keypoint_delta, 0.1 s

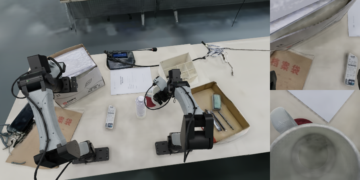R 130 840 440, -33 89 32, 71 1 70, 90. L -341 628 376, -5 88 46, 99 0 10, 98. Camera 942, -2 87 49, 100 2 0

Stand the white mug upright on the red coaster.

R482494514517493503430491467 L500500500
